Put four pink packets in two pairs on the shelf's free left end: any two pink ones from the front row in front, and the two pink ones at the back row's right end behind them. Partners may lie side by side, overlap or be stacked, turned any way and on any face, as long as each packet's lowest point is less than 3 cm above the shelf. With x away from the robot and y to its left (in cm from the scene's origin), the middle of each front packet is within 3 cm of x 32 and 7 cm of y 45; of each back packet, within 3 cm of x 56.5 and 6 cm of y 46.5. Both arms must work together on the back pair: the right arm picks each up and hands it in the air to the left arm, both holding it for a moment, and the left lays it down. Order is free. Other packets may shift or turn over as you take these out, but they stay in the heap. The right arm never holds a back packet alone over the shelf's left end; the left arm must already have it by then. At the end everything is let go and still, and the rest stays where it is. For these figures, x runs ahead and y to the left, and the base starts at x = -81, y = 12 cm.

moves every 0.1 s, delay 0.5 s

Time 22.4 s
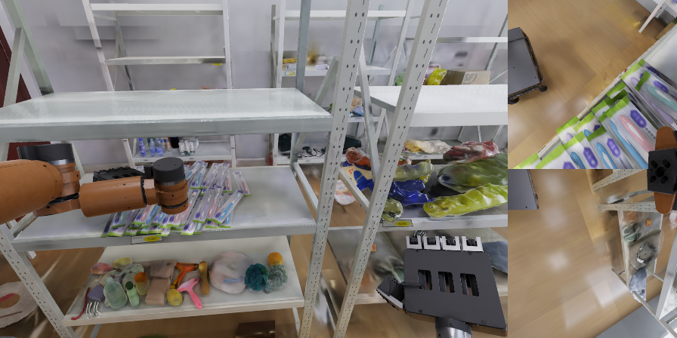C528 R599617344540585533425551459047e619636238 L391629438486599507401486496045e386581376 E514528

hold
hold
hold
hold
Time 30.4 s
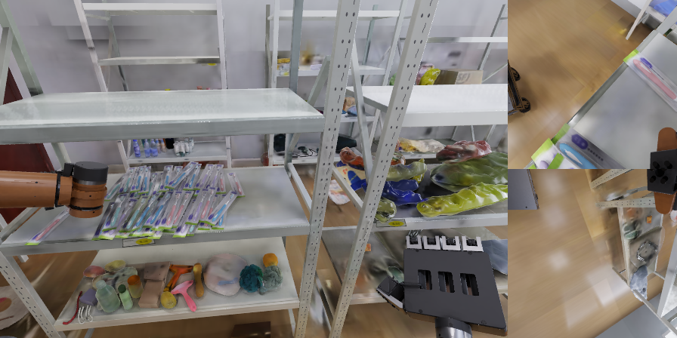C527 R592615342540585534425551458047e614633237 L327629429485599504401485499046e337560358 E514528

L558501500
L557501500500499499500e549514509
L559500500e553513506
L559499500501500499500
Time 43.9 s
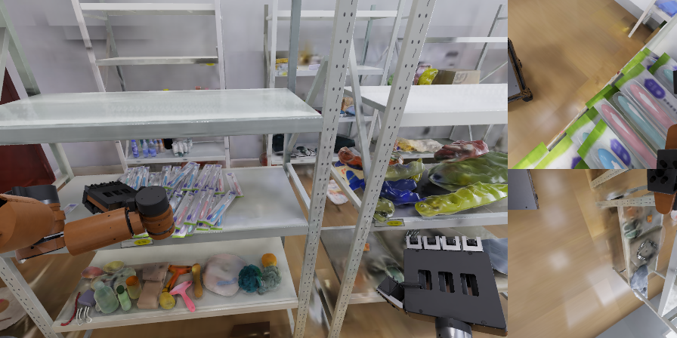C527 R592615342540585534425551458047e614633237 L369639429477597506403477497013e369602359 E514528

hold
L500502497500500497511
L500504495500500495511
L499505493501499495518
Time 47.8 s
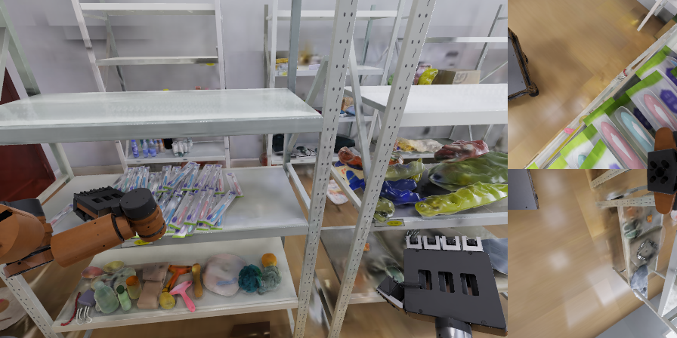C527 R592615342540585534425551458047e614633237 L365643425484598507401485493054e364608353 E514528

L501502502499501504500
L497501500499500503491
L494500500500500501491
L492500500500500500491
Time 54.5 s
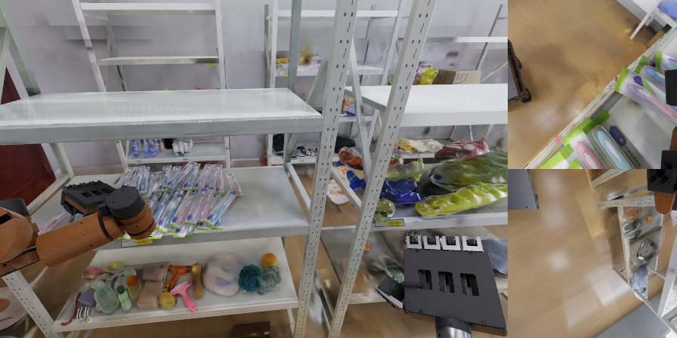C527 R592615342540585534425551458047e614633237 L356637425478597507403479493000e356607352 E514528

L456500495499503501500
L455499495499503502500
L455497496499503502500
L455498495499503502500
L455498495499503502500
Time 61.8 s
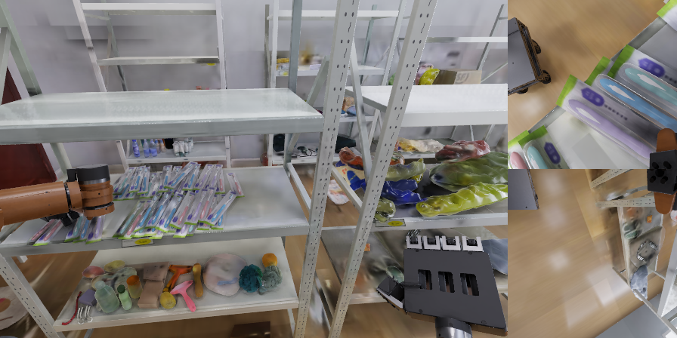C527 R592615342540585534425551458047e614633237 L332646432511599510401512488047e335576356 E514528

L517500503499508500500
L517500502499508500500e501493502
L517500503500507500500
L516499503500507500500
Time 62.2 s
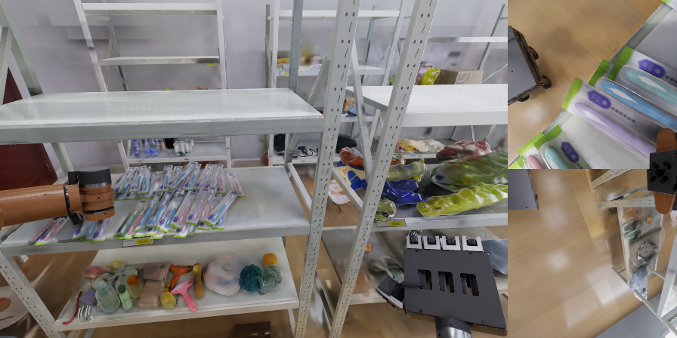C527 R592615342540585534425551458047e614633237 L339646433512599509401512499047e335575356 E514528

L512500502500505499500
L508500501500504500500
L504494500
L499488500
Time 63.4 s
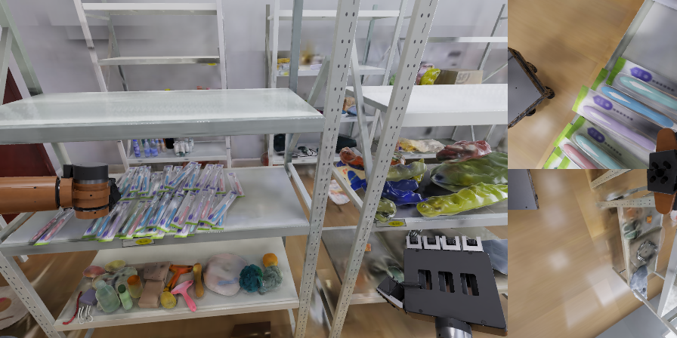C527 R592615342540585534425551458047e614633237 L349639435511599505402510518047e334565357 E514528

hold
L495498502502502503500
L488496505503504507500
L480494507504507512500
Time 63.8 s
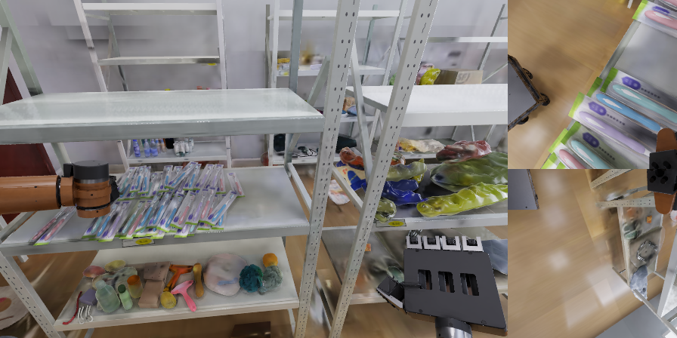C527 R592615342540585534425551458047e614633237 L347636435504600504402504518047e334566357 E514528

L474492510506509516500
L471492510506510517500
L472493510505509516500
L471492510505509517500
L472493510506510517500
L477495507504508514500
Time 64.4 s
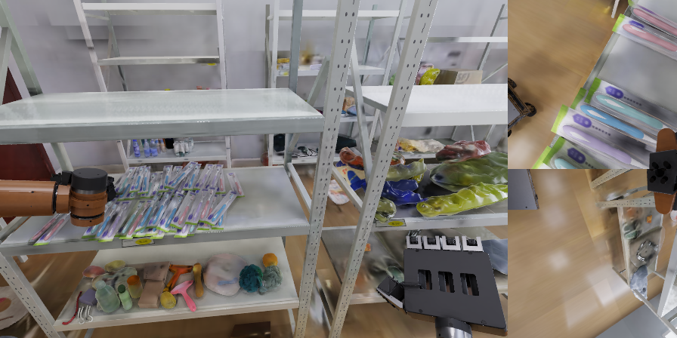C527 R592615342540585534425551458047e614633237 L341633438491599511404489526047e332564356 E514528

L483497504502505510505
L491498503502502505500
L497500500
hold
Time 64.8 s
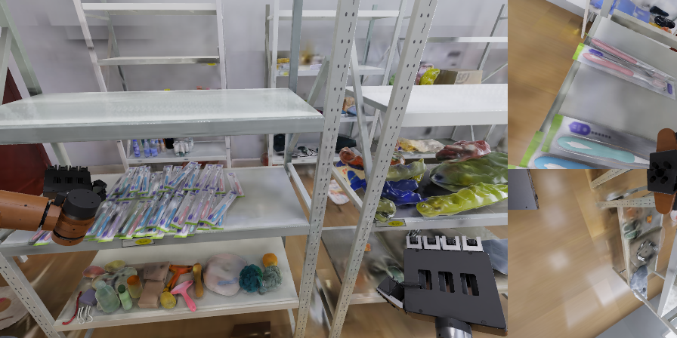C527 R592615342540585534425551458047e614633237 L329629444470592523415463538047e330564354 E514528

hold
E401570
E401570
E444528
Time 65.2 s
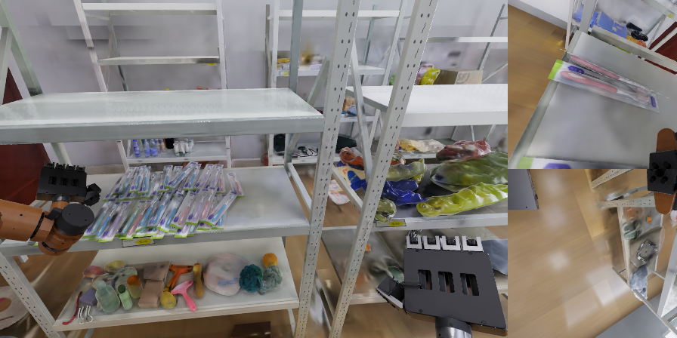C527 R592615342540585534425551458047e614633237 L324628445460587529423452541052e329565352 E513529

E487502
hold
hold
L508500503500501499500 B505503503
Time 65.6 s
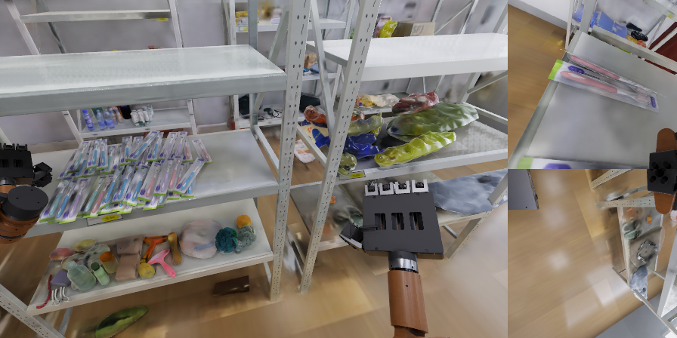C537 R578617353534585539433551446047e617636253 L297630413456587522417451528052e317567321 E504537

L516500506 B508507507
L518499507500502500500 B512510511
L518499507 B514513513
L518500507500502500500 B515515514
L518500507 B515516516
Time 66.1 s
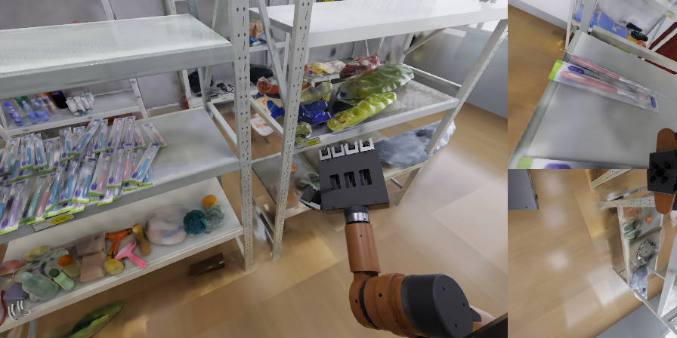C542 R555614365526585545444551435047e611632274 L267627371453587514413452513052e303564285 E494542

L518500507500502500500 B515516516
L519500507 B515516516
L518500506500502500500 B515516516
L518499506 B515516517
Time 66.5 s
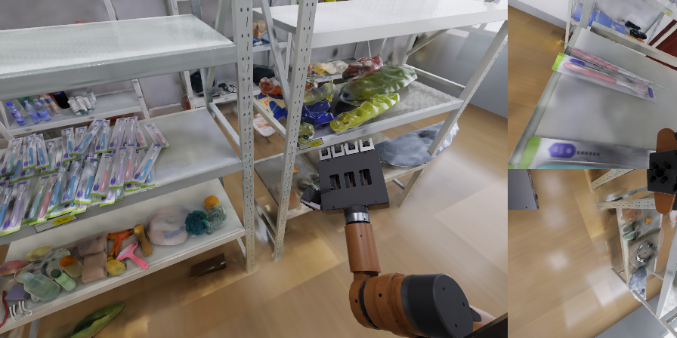C542 R554614365526585545444551435047e610632274 L274627373454587514414452515052e303567284 E494542

L518499506500502499500 B515516517
L519500507 B515516517
L519500506501502500500 B516516517
L519500506 B516516516
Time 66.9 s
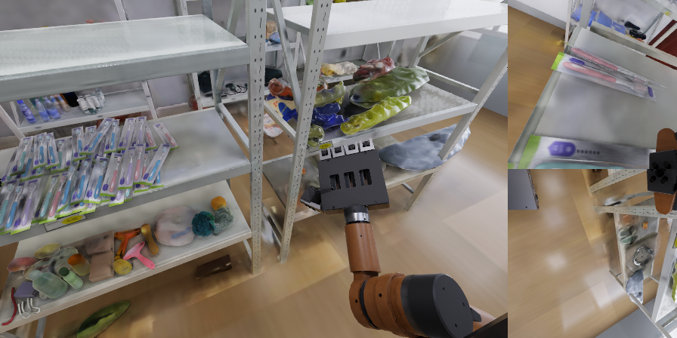C541 R554614368526585545445551434047e611632277 L282627378454587515414451517052e304571286 E494542

L518499506500502500500 B516516516
L519499506 B515516516
L519499506500502500500 B515516516
L519500505 B515516517
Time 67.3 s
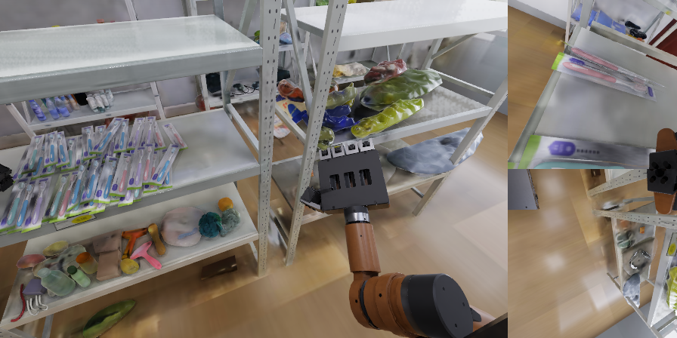C542 R552614366526585545444551435047e608633274 L287628381455587517415452520052e303576287 E494542

L519499505500502500500 B515516517
L519499506 B516516517
L519499505500502500500 B516516517
L519500505 B516516516
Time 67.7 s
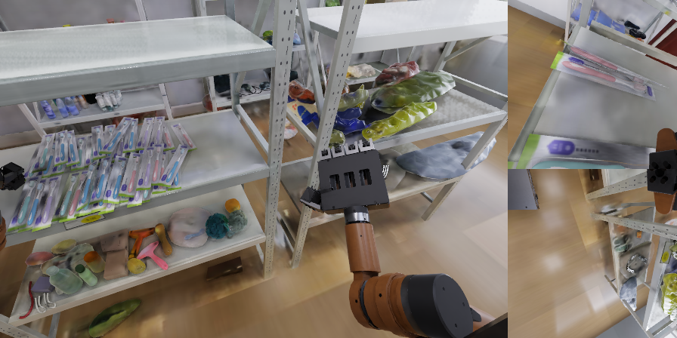C542 R552614368526585545444551435047e607633276 L295628387455587518415452523052e304579293 E494542

L519499505501502499500 B515516516
L519500504 B515516516
L519499505500502500500 B515516516
L519499505 B515515517
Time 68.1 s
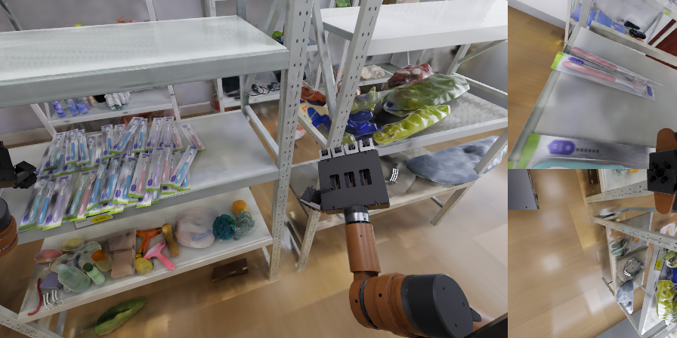C543 R553616365526585545444551435047e609634274 L305629385455587519416452525052e309583291 E494542

L518499504500502500500 B516515517
L519500504 B516515517
L519499504500502500500 B516516517
L520500504 B516516517
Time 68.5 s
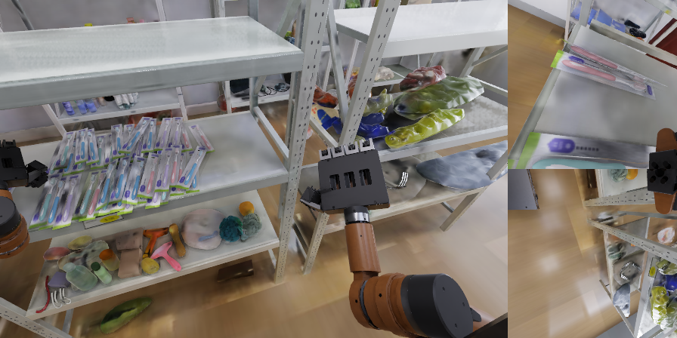C542 R553614366526585545444551435047e609633274 L312628387456588521416452526052e311584294 E494542

L519500504500502500500 B516516516
L519500504 B515516516
L519499503500502500500 B515516516
L520499503 B515516516
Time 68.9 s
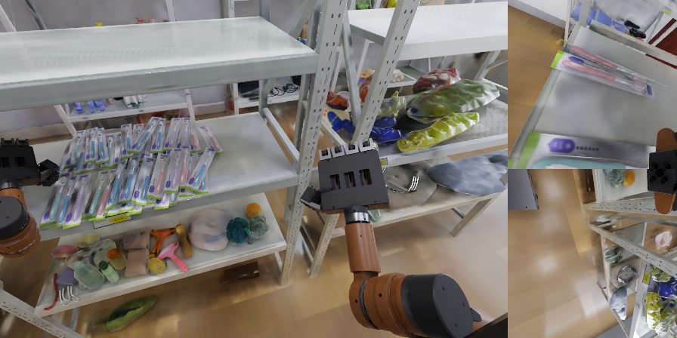C542 R553612368526585545444551435047e609631277 L321626391457587522417452529052e315585299 E494542

L519499503500502500500 B515516516
L519500503 B516516517
L519500503500502500500 B516515517
L520500503 B516515517
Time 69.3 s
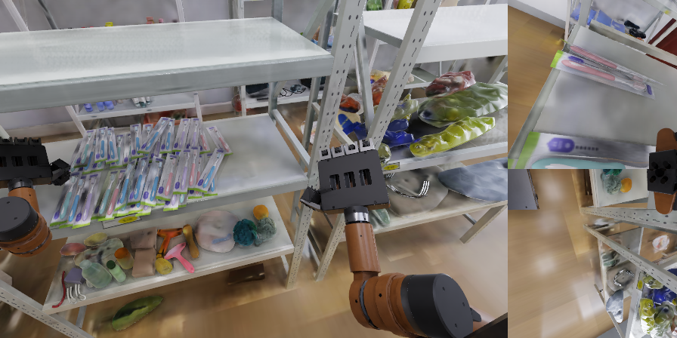C542 R551615368526585545444551435047e607633276 L327628393457587523418452531052e316591301 E494542

L519500502500502499500 B516515517
L519499502 B516516517
L519499503501502500500 B516516516
L520500503 B516516516
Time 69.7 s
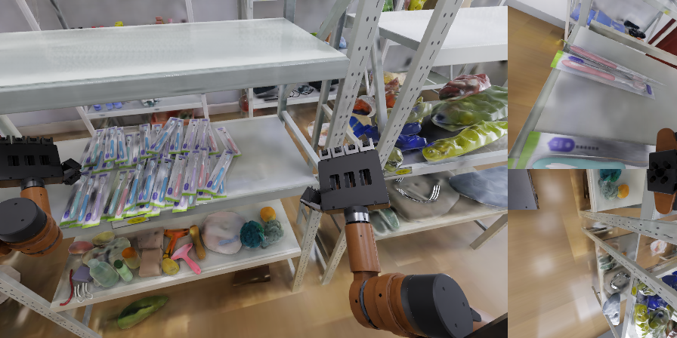C542 R552614367526585545444551435047e608633275 L336628393458587524419452534052e321594301 E494542

L519500502500502500500 B516516516
L520499502 B515516517
L519499501500501500500 B515516517
L519500501500502500500 B515515517
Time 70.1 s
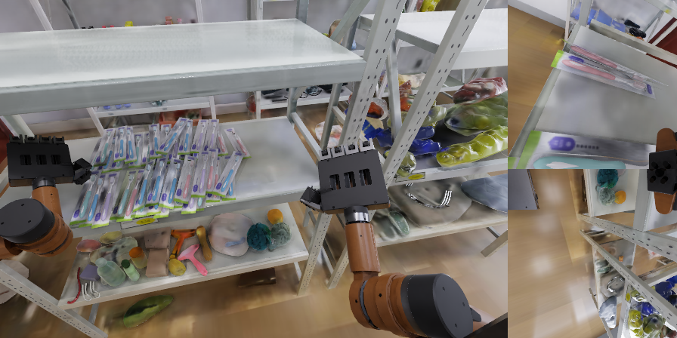C542 R554616369527585545443551436047e608635276 L346629399459588526420452537052e326599308 E494542

L519500502 B516515517
L519499502500502500500 B516515517
L520499501 B516515516
L520500501500502500500 B516516516
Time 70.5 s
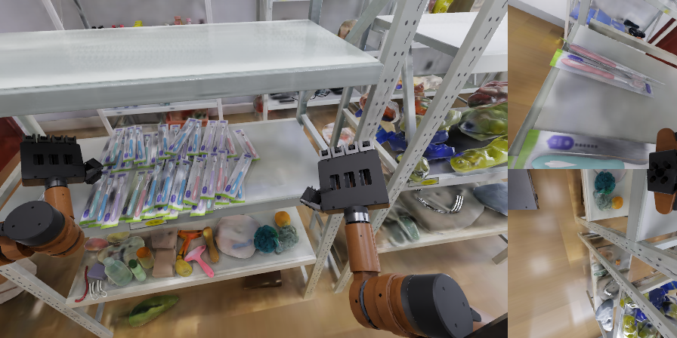C542 R553617364525585545445551434047e610636273 L353631389459587526420452536052e332604298 E494542

L520500501 B516516516
L519499501500502500500 B516516516
L519499501 B516516517
L519500501500502500500 B516516517
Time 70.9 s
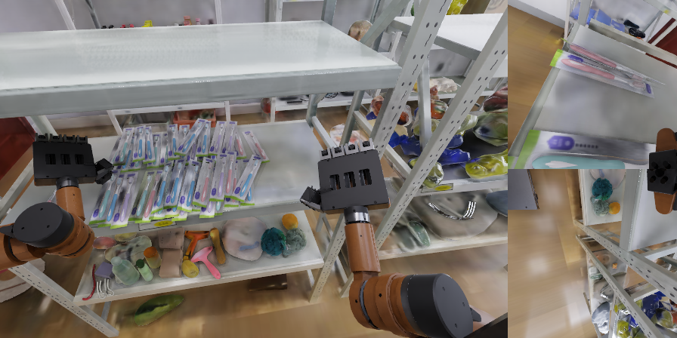C543 R550618364527585545443551436047e605636271 L359631394460587528422452540052e332607304 E494542

L520500500 B516515517
L519499500500502500500 B516515517
L520499501 B516515516
L519499500500502499500e514508498 B515515516
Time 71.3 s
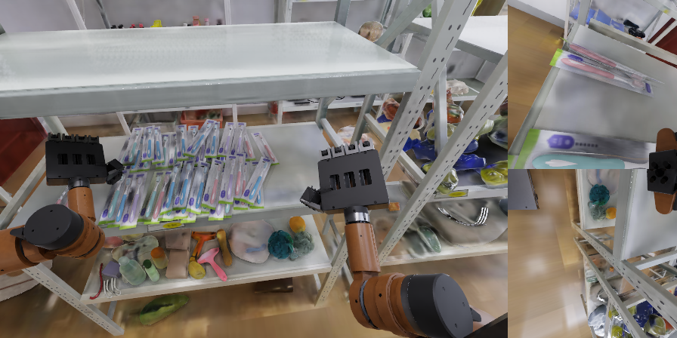C542 R554614364526585545444551435047e610633272 L371628393461587528423452542052e342606303 E494542

L520500500e513508498 B515516516
L518501499500501500500 B515516516
L519499500500502500500 B516516517
L520499500 B516515517
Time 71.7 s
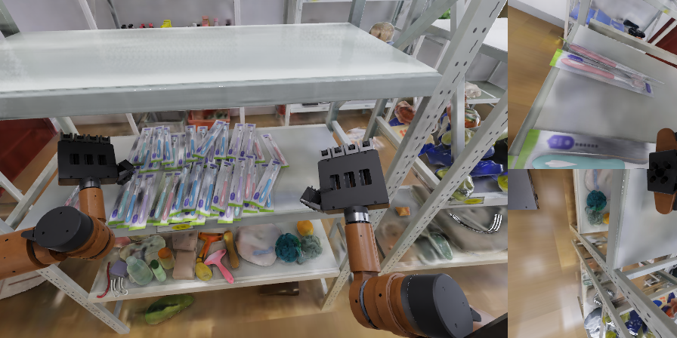C542 R553614368526585545444551435047e610633276 L378628395461587529424452543052e347608305 E494542

L520499499500502500500 B516515517
L520499499 B516515517
L519499499500502500500 B516515516
L519500499 B516516516
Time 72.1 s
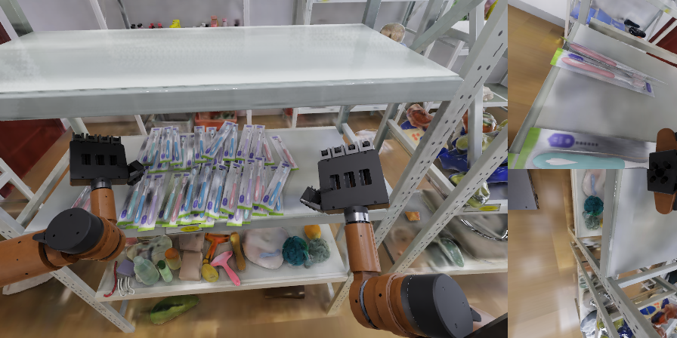C542 R551614366525585545445551434047e609633275 L384628392462588530424452544052e352611302 E494542

L519500499500502500500 B516516516
L519499499 B516516517
L519499499500502500500 B516515517
L520499499 B516515517
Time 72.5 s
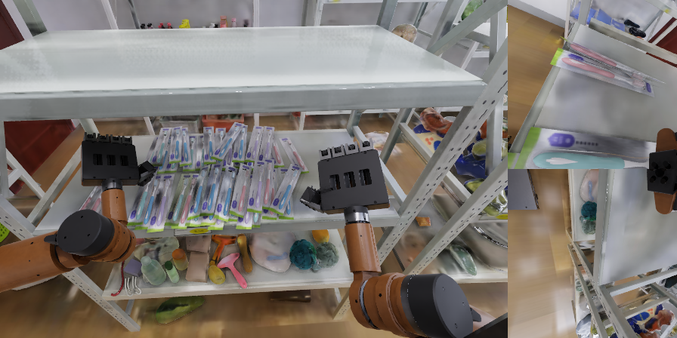C542 R552616365526585545444551435047e608635273 L393629393463588531426452547052e357614303 E494542

L519499498500502500500 B516515517
L519499498 B516515516
L519500498500502500500 B516515516
L520499498 B516515516
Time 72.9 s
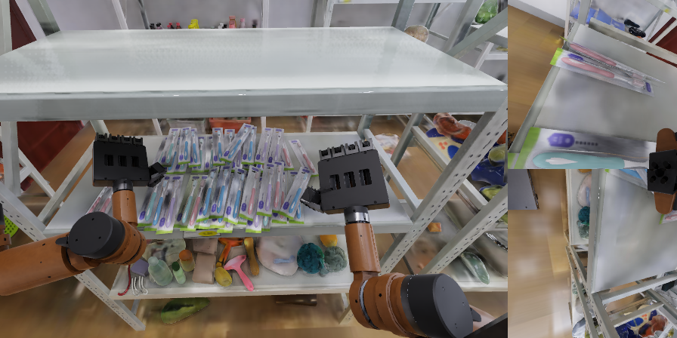C542 R556615366526585545444551435047e612634274 L405629392464588532427452549052e367615303 E494542

L519499498500502500500 B516515516
L519499498 B516515517
L519499498500502500500 B516516517
L520499497 B516516517
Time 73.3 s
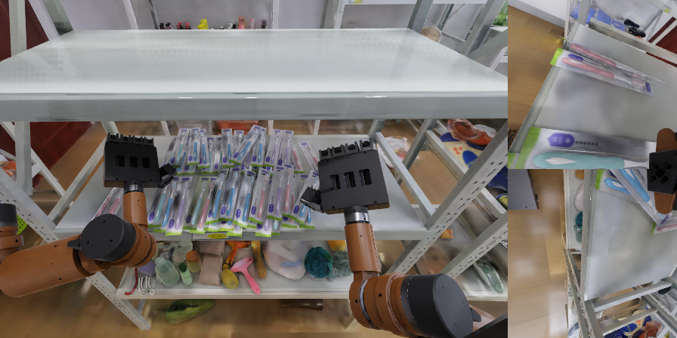C543 R557615360526585545444551435047e613634269 L415629387465588533429452551052e375615299 E494542

L519500497500502500500 B516516517
L519500497 B516515517
L519499497501502500500 B516515516
L520499497 B516515516
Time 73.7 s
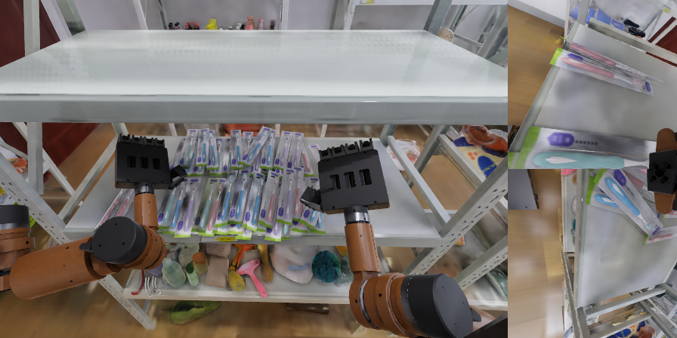C542 R553615366527585544443551436047e608634273 L420628394466588534431452555052e375615307 E494542

L519499497500502500500 B516515516
L519499497 B516515516
L519499497500501500500 B516515517
L519499496500502500500 B516515517
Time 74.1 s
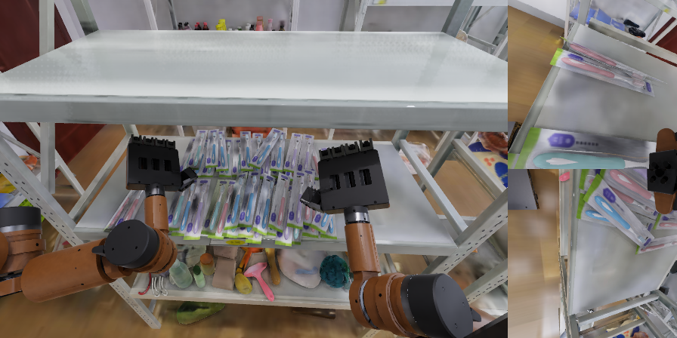C542 R554615365525585545445551434047e611634274 L427629388466588535431452554052e383616300 E494542

L519499496 B516515517
L519499496500502500500 B516515517
L519499496 B516515516
L511499498 B513512512
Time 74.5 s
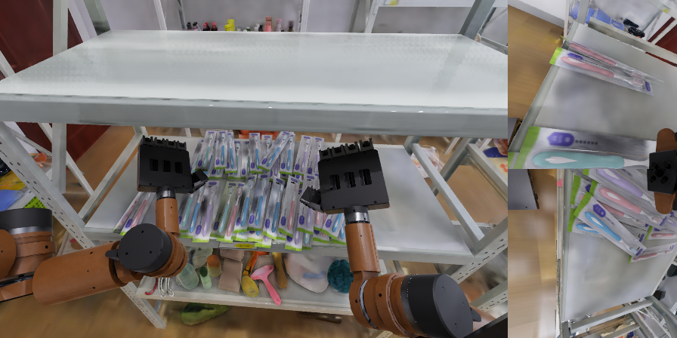C542 R554611369526585545444551435047e610630277 L436624392467587536433452556052e390611304 E494542

L503499499 B509508509
B506505506
hold
hold
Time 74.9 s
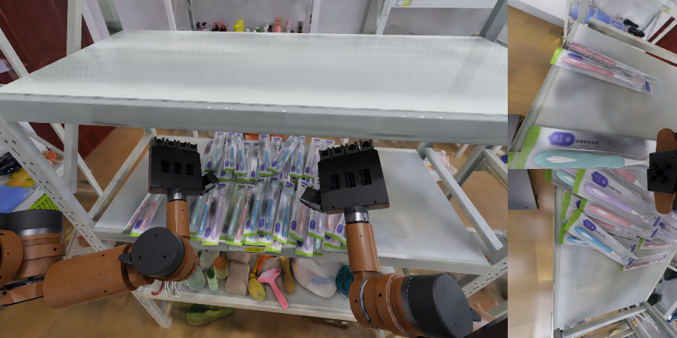C542 R552615366525585545445551434047e609634275 L442629387468587537434452558052e394615299 E494542

hold
hold
hold
hold
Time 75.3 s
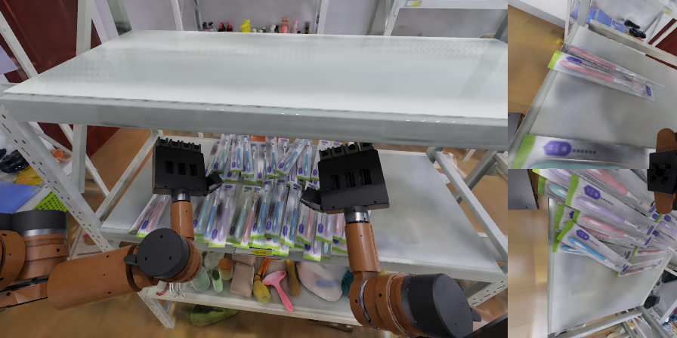C542 R552615366526585545444551435047e608634274 L444628387469587537435452558052e395614299 E494542

R509502506499504502500
R518505512498508503500
R530508519497512506500e496500520
R538510525496515508500e496499526
R540509527496517508500
R541510527495517508500
R541510527495517509500
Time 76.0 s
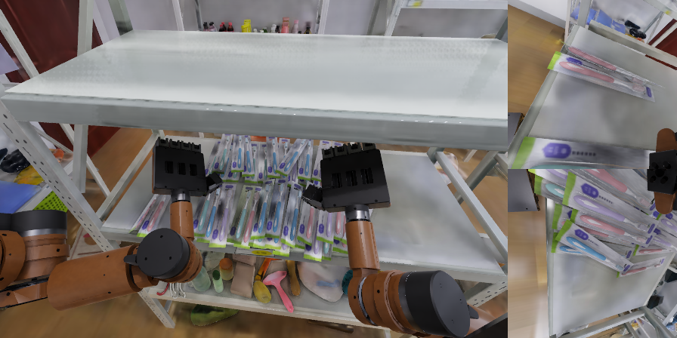C542 R555616367526586543440549437047e607633275 L444628387469587537435452558052e395614299 E494542

R541510526495517509500e496495535
R540511526495517509500e499493539
R540511527496517509500
R540515525497518510500
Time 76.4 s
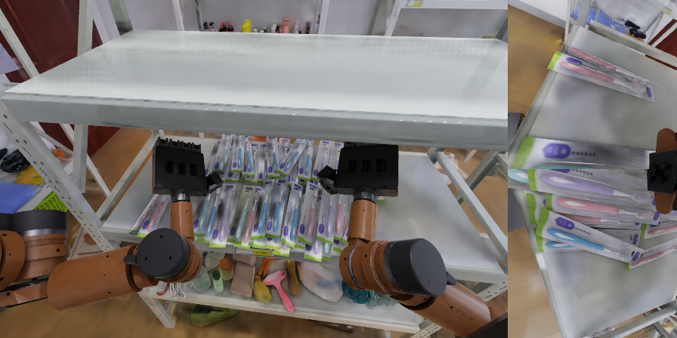C542 R571621378525592531422538450047e605633284 L444628387469587537435452558052e395614299 E494542

R540518522498518511500
R532515517498514510500e507491530
R522511512498511507500e510491528
R512504508500506503500
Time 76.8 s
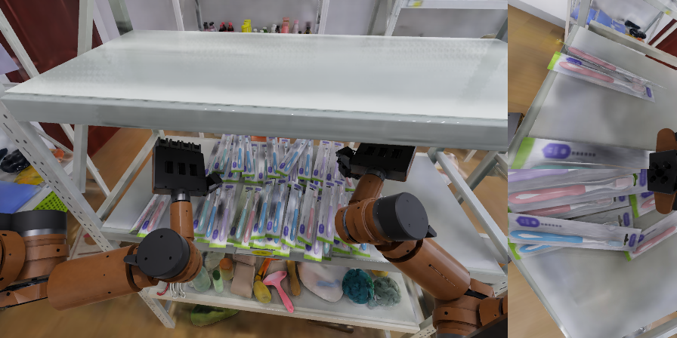C542 R589626389518597518407523470047e602631296 L444628387469587537435452558052e395614299 E494542

R503499502
hold
hold
R501509502496500503500
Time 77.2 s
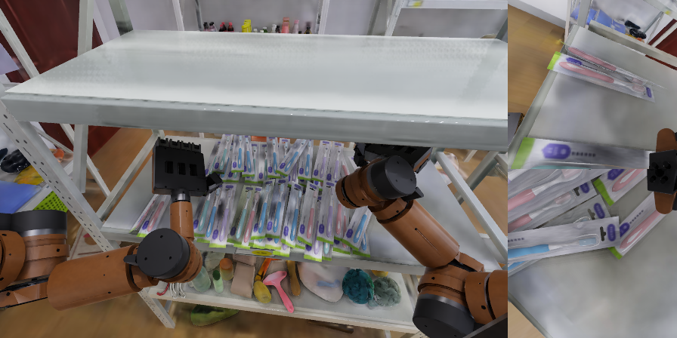C542 R604634397506599511401507492047e603628307 L444628387469587537435452558052e395614299 E494542

R501518504491500507500
R502520503492500507500
R502521503495501505500e511497510
R501518501497501502500e513497510
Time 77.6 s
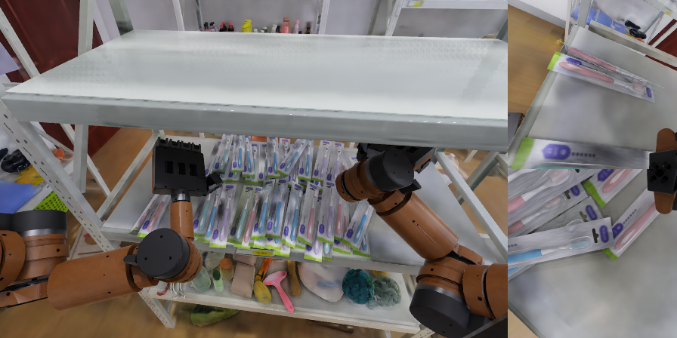C542 R605634398505599511400505496047e603627311 L444628387469587537435452558052e395614299 E494542

R502511501
R501508500
R500506500
R500503500e507498504
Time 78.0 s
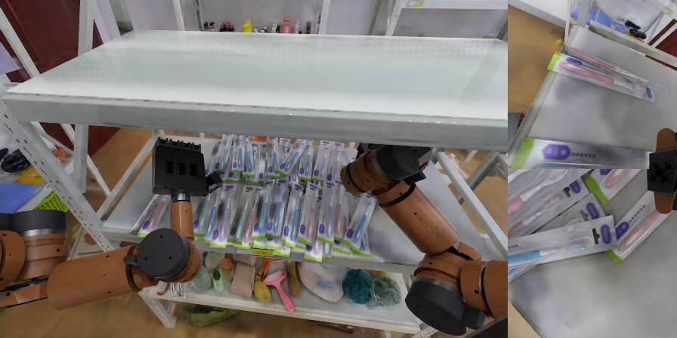C542 R606642399496600501400496496047e604626312 L444628387469587537435452558052e395614299 E494542

Re507498505
R500500500 B500500500
R500500500
hold
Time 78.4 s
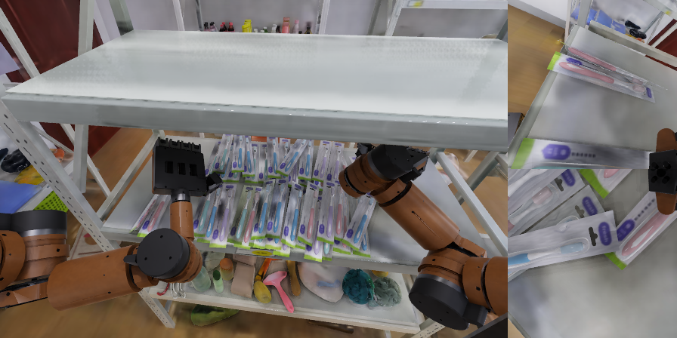C542 R606647400495600500400495496046e607626314 L444628386469587537435452558052e395614299 E494542

hold
hold
R502500502
R505500504
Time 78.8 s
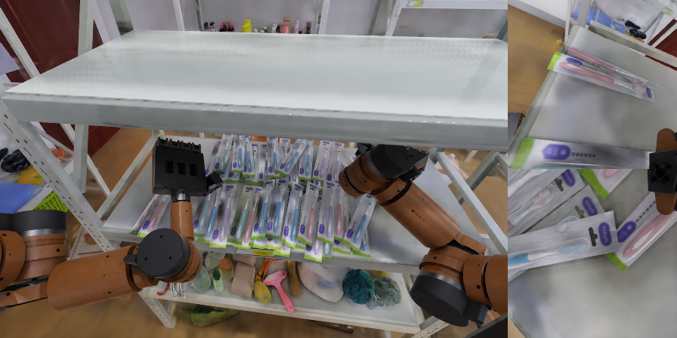C542 R606647400495600500400495496047e608625315 L444628386469587537435452558052e395614299 E494542

R510500507
R513499510
R512499509e514496509
R510499507e513496508
R507493504
